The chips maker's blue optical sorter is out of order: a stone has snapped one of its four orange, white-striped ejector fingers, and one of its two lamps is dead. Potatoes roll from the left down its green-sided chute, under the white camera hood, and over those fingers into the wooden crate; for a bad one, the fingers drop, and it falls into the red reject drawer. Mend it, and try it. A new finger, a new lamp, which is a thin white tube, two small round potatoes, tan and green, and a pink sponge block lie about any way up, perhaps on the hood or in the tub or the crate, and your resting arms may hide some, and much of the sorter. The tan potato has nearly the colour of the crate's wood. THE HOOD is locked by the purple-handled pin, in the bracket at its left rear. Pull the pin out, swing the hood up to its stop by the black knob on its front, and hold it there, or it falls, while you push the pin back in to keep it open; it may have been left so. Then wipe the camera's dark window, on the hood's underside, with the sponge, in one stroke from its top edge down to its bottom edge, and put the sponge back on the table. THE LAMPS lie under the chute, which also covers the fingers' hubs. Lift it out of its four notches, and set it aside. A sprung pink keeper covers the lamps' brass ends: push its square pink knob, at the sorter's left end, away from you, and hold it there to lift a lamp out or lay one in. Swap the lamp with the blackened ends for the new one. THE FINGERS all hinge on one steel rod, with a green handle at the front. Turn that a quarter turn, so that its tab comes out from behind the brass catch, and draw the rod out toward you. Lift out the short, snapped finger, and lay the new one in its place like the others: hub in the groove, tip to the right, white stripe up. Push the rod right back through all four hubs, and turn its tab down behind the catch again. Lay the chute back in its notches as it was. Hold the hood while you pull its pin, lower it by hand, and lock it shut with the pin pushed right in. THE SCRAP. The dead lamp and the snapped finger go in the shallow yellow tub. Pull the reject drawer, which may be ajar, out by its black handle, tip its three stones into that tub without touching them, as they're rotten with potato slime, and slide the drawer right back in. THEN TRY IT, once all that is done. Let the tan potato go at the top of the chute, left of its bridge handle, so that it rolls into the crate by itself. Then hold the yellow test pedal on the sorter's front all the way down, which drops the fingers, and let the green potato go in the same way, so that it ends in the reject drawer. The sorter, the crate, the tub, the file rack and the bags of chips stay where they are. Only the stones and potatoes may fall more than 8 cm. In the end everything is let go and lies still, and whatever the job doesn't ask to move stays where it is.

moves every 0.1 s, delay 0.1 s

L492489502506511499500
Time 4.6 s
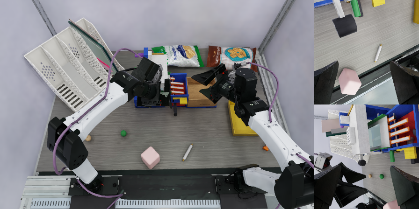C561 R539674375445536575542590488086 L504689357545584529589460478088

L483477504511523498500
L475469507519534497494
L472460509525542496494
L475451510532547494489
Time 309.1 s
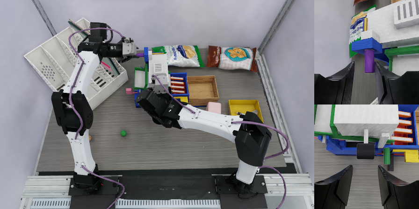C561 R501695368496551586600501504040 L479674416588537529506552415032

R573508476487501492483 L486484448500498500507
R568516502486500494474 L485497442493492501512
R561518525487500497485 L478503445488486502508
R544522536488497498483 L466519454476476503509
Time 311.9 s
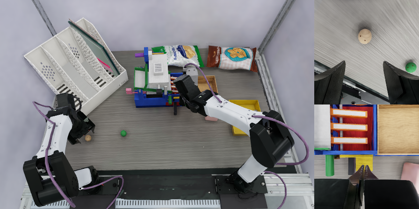C561 R530708379498569573600502501000 L419721337487597519569495572064

R501493500 L492509492497499505500
R501493500 L493509489496499505500
R501493500 L493509487495499504500
R501493500 L493509485495499504500
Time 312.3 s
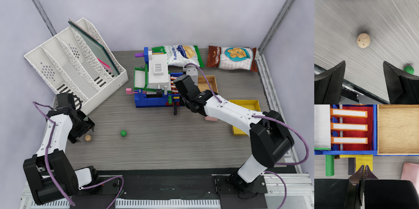C561 R530708379498569573600502501000 L419721339486597521568494573064

R501493500 L493509485495498504500
R501493500 L494509485495499504500
R501493500 L494508486495499504500
R501493500 L494508486495499504500
R501493500 L494508486495499504500
R501493500 L493508486495499504500
R501493500 L493508486495498504500
R501493500 L493508486495499504500
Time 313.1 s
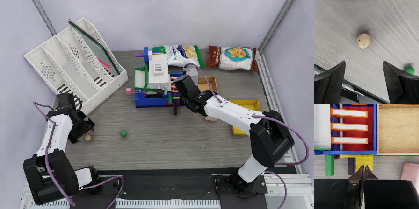C561 R530708379498569573600502501000 L419721339486597521568494573064

R501494500 L494508486495499504500
R500494500 L494508486495499504500
R500495500 L494508486495499504500
R500495500 L494508486495499504500
R500495500 L493508486495499504500
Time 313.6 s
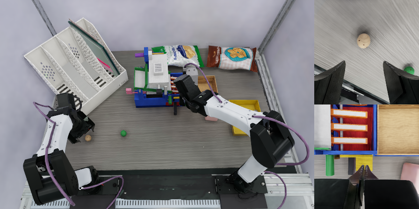C561 R530708379498568573600502501000 L419722338486597520568495573064

R500495500 L494506487495499504500
R500495500 L495504490496499503500
R501495500 L495504490496499503500
R500495500 L495504490496499503500
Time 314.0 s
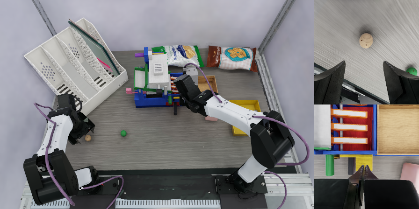C561 R531708379498568573600501502000 L418722338485597519568496573064

R500496500 L495504490496499503500
R500497500 L496504490496499503500
L496504490497499503500
L496504490496499503500
L495504490496499503500
R500498501 L495506482493499503500
L495508476491499503500
L496509471489499503500
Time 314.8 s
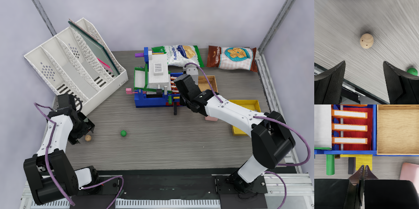C561 R531707379498568573600501502000 L418722338484597519568497573064

L497508473489499503500
L497506477491499503500
L496504482493499503500
L496503487495499502500
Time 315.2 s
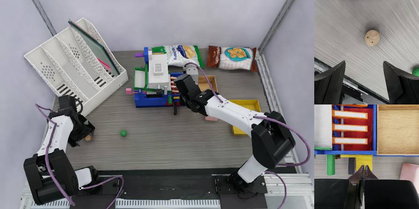C561 R531707379498568573600501502000 L418724334483598514568501573064

L497502491497499502500
L497501494498500502500
L497501497499500502500
L497500500501500502500
L496499503502500501500
L496499502
L497500500
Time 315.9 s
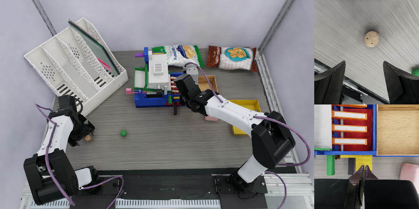C561 R531707379498568573600501502000 L418723336483597516568500573064

L497500499
L497500498
L497500497
L497500497
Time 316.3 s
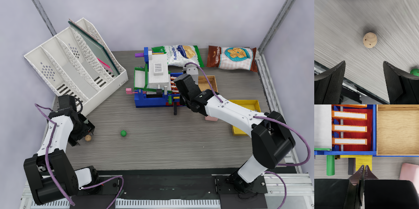C561 R531707379498568573600501502000 L418723336483597517568499573064

L497500497
L497500497
L497500497
L497500497
L497500497
L498500497
L498500497
L499500497
L499500497
L499500497
L499500497
L499500497
L499500498
L499500497
L499500498
L499500498
L499500498
